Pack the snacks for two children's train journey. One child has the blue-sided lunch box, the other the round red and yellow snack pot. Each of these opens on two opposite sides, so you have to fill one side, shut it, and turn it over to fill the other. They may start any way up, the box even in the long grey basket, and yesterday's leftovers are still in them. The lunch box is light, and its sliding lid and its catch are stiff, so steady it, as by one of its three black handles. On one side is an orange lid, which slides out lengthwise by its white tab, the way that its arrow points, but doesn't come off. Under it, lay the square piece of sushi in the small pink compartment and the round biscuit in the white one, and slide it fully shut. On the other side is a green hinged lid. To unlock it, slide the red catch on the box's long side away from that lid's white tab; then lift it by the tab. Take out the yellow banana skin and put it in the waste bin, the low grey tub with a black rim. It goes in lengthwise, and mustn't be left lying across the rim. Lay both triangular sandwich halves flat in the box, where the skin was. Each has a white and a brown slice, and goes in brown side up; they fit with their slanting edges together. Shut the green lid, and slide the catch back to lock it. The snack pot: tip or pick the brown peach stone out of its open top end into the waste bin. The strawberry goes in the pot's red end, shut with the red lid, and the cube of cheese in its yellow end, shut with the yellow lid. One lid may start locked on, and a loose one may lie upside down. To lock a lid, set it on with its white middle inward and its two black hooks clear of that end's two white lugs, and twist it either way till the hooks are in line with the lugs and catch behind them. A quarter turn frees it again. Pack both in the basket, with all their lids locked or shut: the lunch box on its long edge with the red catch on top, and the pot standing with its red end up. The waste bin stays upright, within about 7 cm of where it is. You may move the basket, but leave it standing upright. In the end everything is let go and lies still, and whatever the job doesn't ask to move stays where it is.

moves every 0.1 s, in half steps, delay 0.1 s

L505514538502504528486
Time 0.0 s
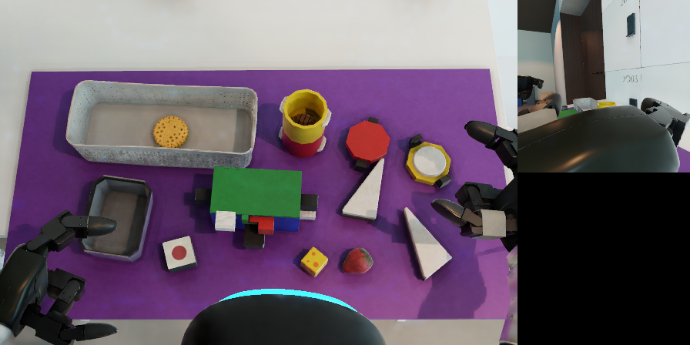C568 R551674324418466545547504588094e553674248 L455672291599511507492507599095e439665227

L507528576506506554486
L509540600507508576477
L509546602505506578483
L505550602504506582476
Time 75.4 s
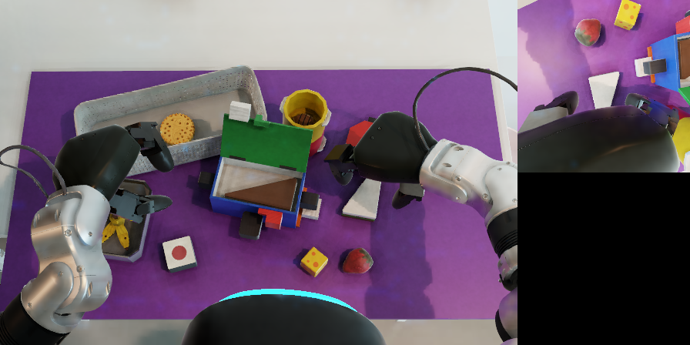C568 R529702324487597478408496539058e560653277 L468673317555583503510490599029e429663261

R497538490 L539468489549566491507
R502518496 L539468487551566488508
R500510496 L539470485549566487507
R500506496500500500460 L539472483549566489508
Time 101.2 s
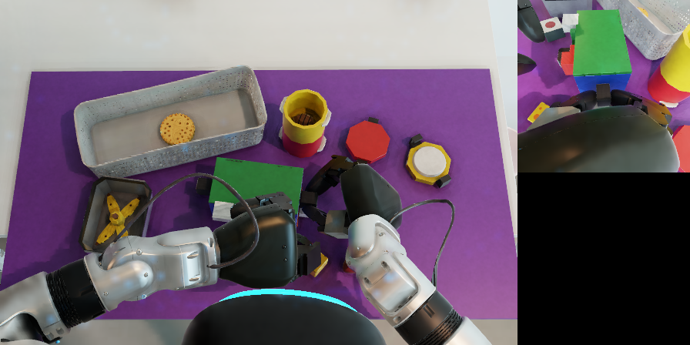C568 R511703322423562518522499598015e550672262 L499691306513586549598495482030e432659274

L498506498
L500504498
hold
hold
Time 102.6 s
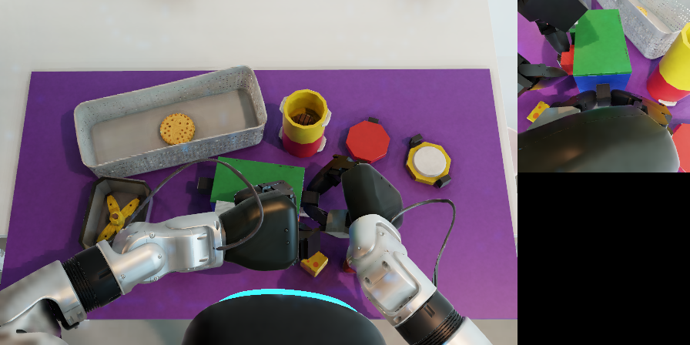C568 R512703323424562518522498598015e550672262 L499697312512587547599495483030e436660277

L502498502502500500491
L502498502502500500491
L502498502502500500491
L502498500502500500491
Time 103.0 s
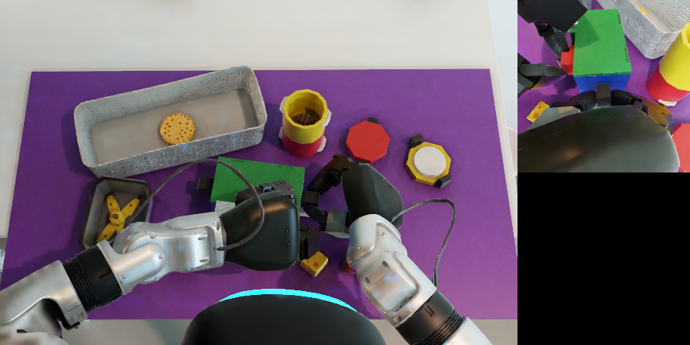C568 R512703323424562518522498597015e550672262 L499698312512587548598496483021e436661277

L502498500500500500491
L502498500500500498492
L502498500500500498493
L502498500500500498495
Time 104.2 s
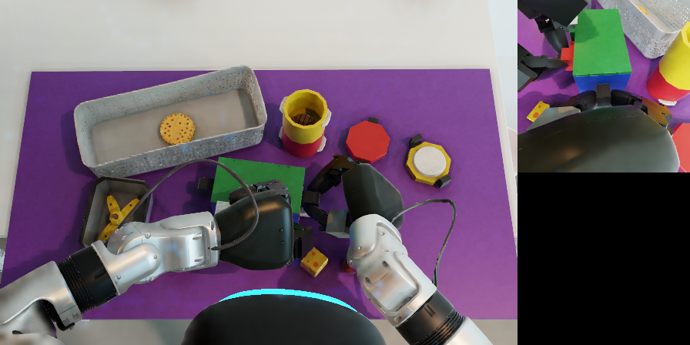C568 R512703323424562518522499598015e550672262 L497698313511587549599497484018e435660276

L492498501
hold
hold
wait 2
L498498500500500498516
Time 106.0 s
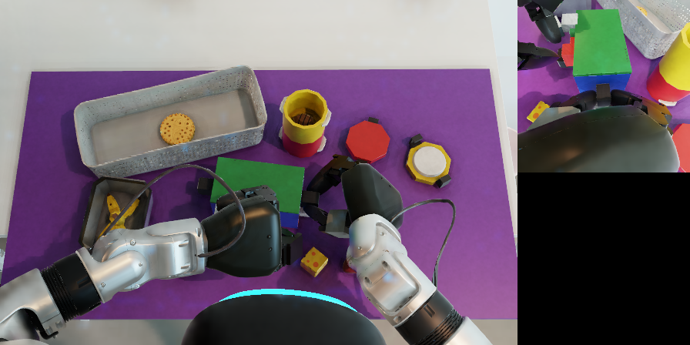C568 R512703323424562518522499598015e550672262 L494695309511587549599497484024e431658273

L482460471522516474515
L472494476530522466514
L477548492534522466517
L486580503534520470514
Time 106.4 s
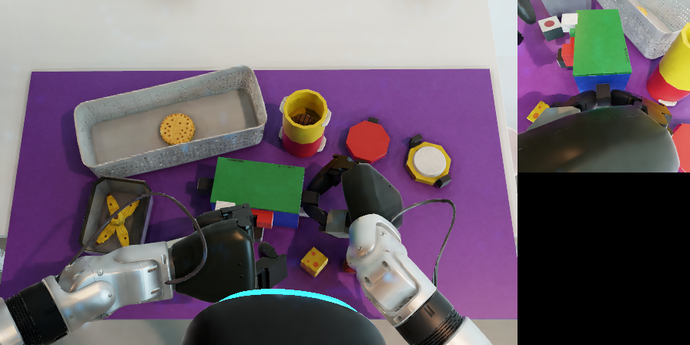C568 R512703323424562518522498598015e550672262 L489692304530576558595482473033e426656266

L496566502521512483511
L492540495510506497508
L496510494502504502507
L501504492500502500506
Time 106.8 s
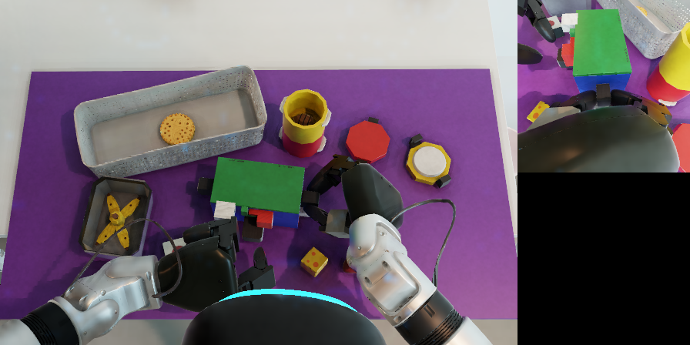C568 R512703323424562518522498598015e550672262 L489700305538567563592478468038e428661263

L503504492498502500506
L503504492498502500505
L504502494498502500505
L502502496500502498505
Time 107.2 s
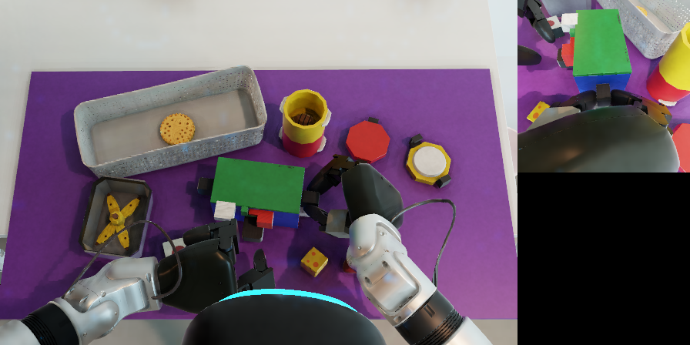C568 R512703323424562518522498598015e550672262 L489700305538568563592479467039e428661263

L502500498500502498505
L502500500500500500505
L498502500500500500505
L500500500500500500505
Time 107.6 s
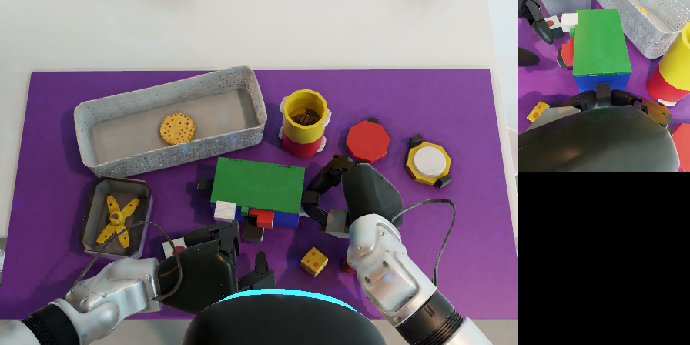C568 R512703323424562518522498597015e550672262 L489700304539567563592478467039e428661263

L500500500500500500505
L500500500500500500505
L500500500500500500505
R500500500500500500519 L512510525500500500505
R500500500500500500520 L524522550500500498505
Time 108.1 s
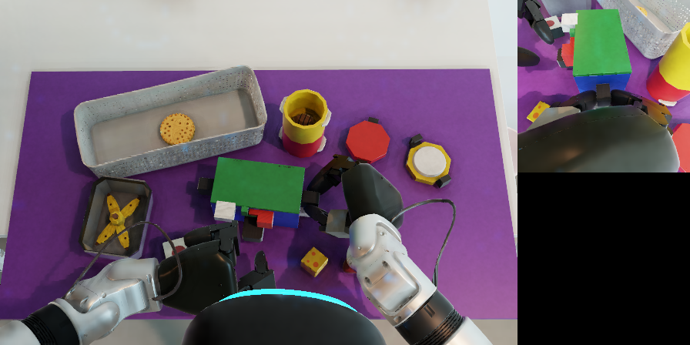C568 R512703323424562518522498597015e550672262 L489700305539567563592478466039e430662264

R500500500500500500516 L519524547498500500505
R498500500500500502510 L504522526496498502505
R522482494500500500508 L497510508498498502505e502488522
R543464489500500500506 L500502504498500500505e498486522
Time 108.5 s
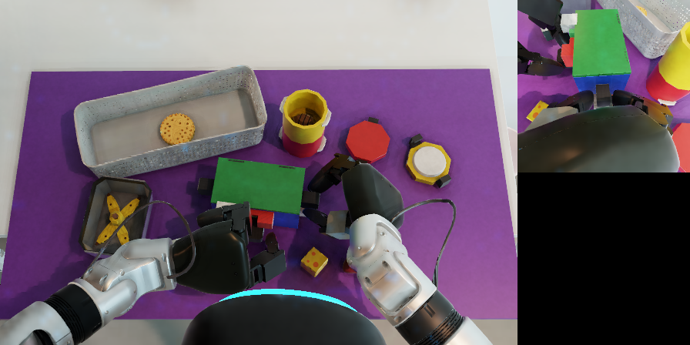C568 R513703323424562519523498597023e552671261 L493704311540567563591478466039e433664268

R545446481518496493511 L498502502498498500460
R529436478537492485511 L498504500498498498460
R519428479558488474517 L498500504500498500471
R513422479570484467515 L498500504500498500476
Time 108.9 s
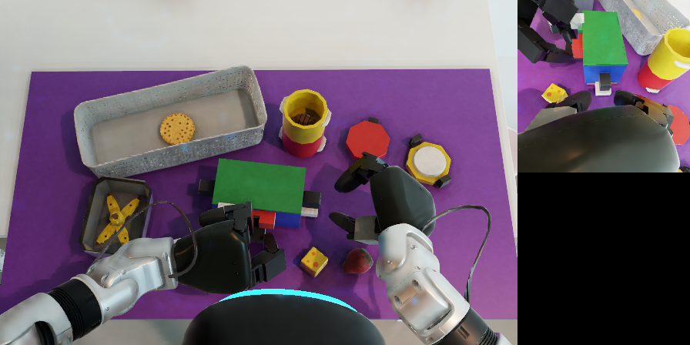C568 R521693319429565528519479596030e559669256 L493704311540567563591478466028e433662270

R508420475574482465519 L498474502498498500476e487476513
R506420476576482467516 L498448502498498500476e475460516
R506420476576482467520 L504434500477498486490
R506422474576484467516 L514432499456498471490
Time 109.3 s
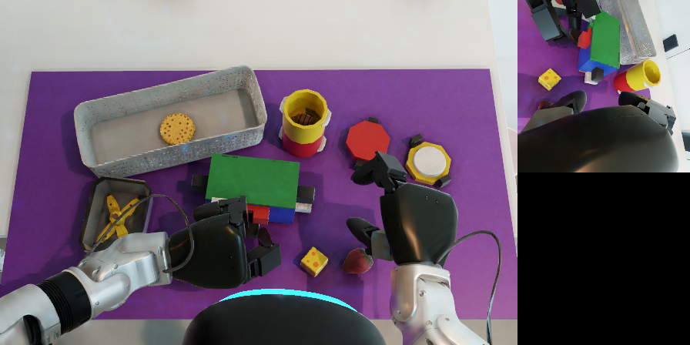C568 R524682316439564547504443582042e565665249 L491700312538569561592479468028e431659272

R506424472576484465520 L510438501441496466490
R506428470574484465517 L506434506439496462490
R499442464574484465521 L508432505439496462490
R495456456574484465517 L507432508439496462490
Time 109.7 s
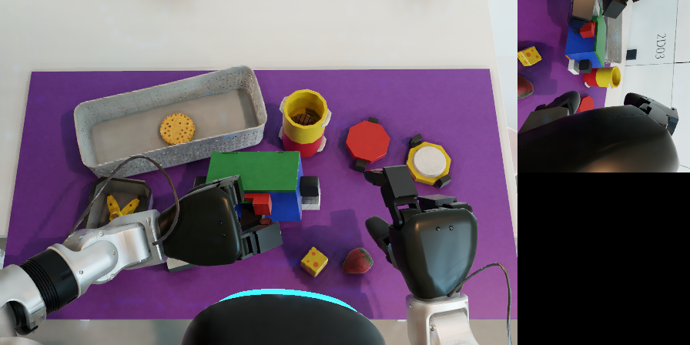C568 R526669311446549569483414548057e569661244 L492691311549579537587455482028e429653275

R474480470572486463520 L505432508439494462490
R455494485571486461516 L503434508437494462490
R436506504571486461520 L503432508437494462490
R433514513569488459516 L501430510439494464490
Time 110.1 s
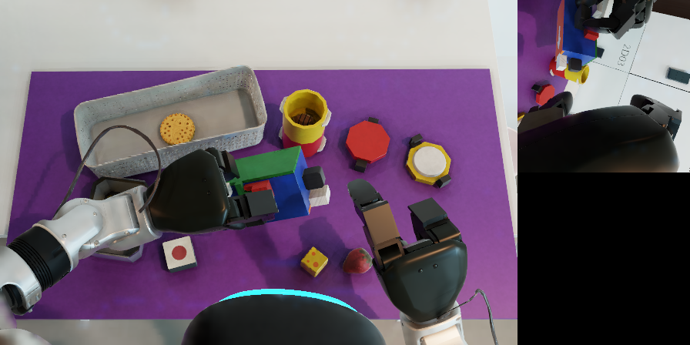C568 R519663308448522582460408499073e567663246 L493681311565576505575435509028e429650277

R457516509542492473513 L501428510439494464490
R482518501517498485509 L501428510439494462490
R500512496500500494507 L501430510439494462490
R500508498498500498506 L501430510439492462490
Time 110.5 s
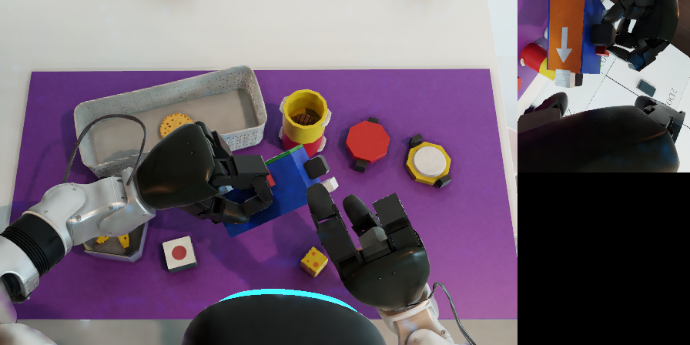C568 R514665310447511584450416480081e563667251 L493672312578560481562431538028e429649279

R500506498498500500505 L501430512439492462490e496500494
R500506498498500500505 L501430510439494462490e493500490
R500506500 L501446510462496473490
L501460510487496483490
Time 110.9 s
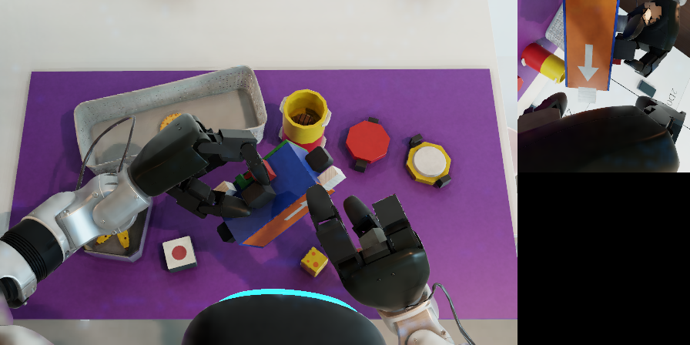C568 R514665309447512584450416480082e563667251 L494664312587535466549440564028e429649278

Re495506492 L499478508502496494490
Re495506492 L498482506506498496490
L498482506506498496490
L498482506506498496490
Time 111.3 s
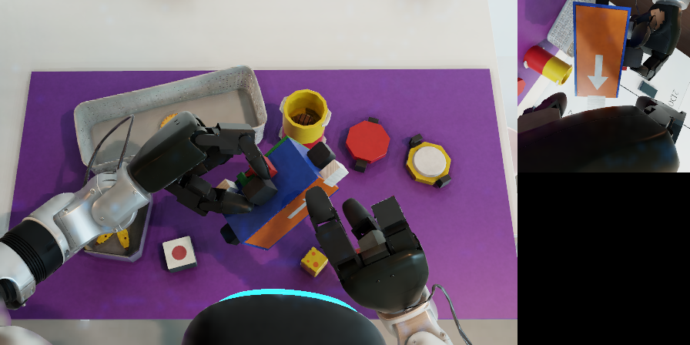C568 R514666309447512584450416481083e562668250 L494663313588534466548441565028e428649278

L498484506504498496490
L500488504
L500494502
hold
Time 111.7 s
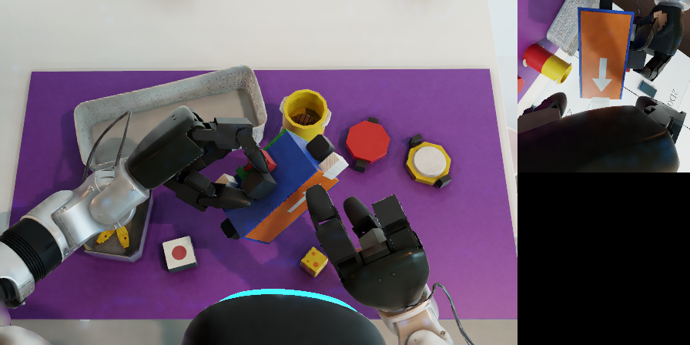C568 R514665310447512584450416480083e562668250 L493661313589533468546439565028e428649278

hold
hold
hold
R489504515498502502500
R478508532496504502500
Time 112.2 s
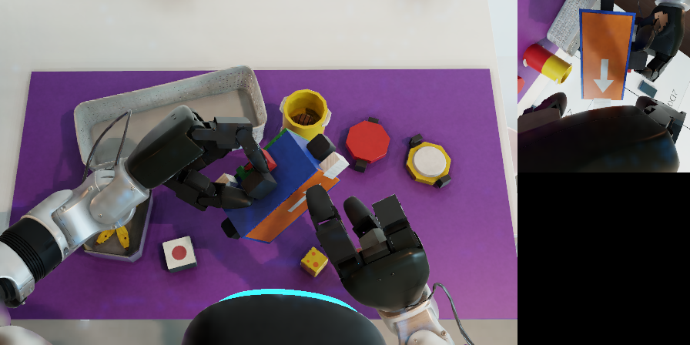C568 R513666310447512584450416481083e561669251 L493661313589533468546439564028e428649278

R475510538
R478514534496504498500
R486512523
R489508517
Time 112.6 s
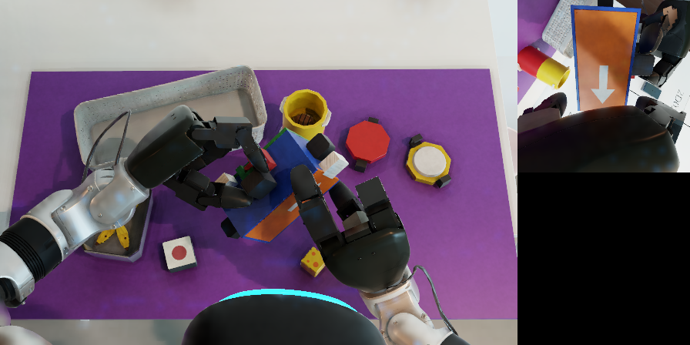C568 R510667316449513585450415483083e558670255 L493661313589533468546439564028e428649278

R495504508
R496502502
R498500500498498502460
R498500500498498502460
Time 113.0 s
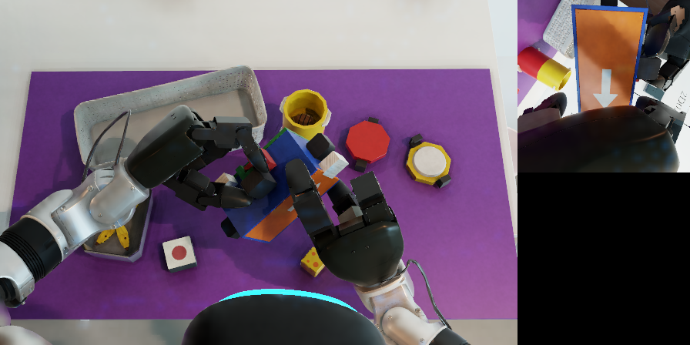C568 R509668317449514585450415484076e556671256 L493661313589533468546439564028e428649278

R498500500498498502460
R500500500498500500460
R500500500498500500460
R500500500500500500460
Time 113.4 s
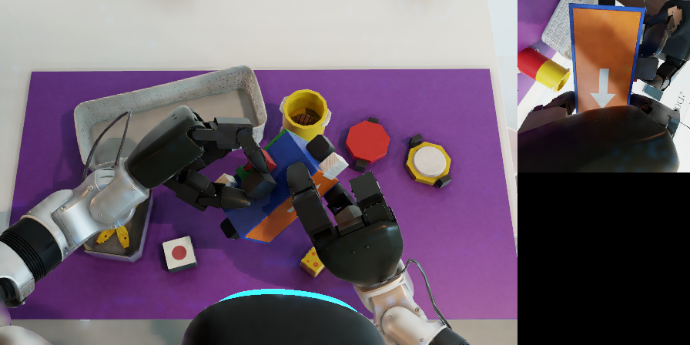C568 R509667317449514585450415483061e556671256 L493661313588533467547439564028e428649278

R500500500500500500460
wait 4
L500498500500500500523
L500498500500500500523
L500498500500500500519
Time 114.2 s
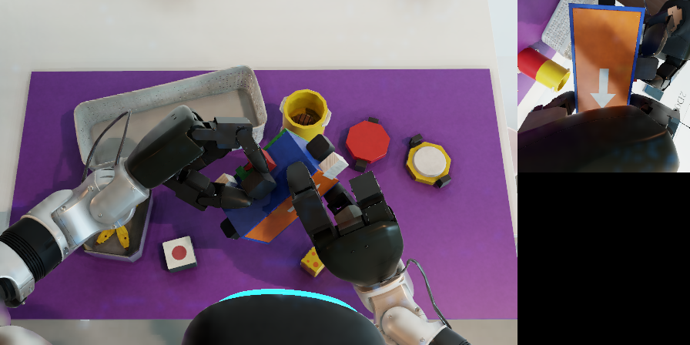C568 R509667317449514585450415484061e557671256 L493661314589533468546439564031e428649278

L500506496498502502512
R500496500 L500508498498502504509
L500508498498502504507
L500506500498500502506
